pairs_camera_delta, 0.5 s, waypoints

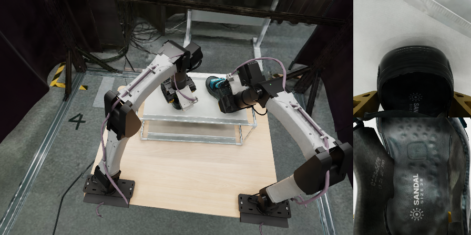R 213 -55 839, -22 10 97, 93 -29 24, 58. L 12 -86 849, 6 43 90, -90 42 -14, 64. Camera 904, 3 -53 -85

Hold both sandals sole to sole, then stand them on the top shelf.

R: position x=+4 y=+4 z=+7 rotation rx=+0.3 ry=+1.0 rz=+0.4 grip=-33 | L: position x=+0 y=+6 z=+8 rotation rx=-0.2 ry=-0.4 rz=+0.8 grip=-33
